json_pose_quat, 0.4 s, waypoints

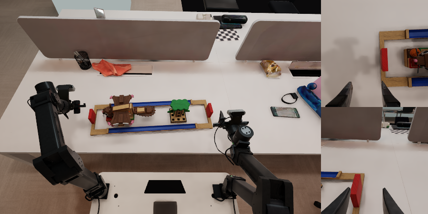R 354 -315 156, 98 7 -17, 7 -100 -1, 39. L 344 452 196, 47 4 -88, 8 -100 0, 39. Camera -93 41 915, 53 -2 -85, 0 -100 2
{"right": {"position": [0.354, -0.315, 0.156], "rotation": [0.024, -0.766, -0.025, -0.642], "gripper": 0.039}, "left": {"position": [0.344, 0.452, 0.196], "rotation": [0.009, -0.970, -0.037, -0.241], "gripper": 0.039}}

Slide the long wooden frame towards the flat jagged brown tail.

{"done": true}
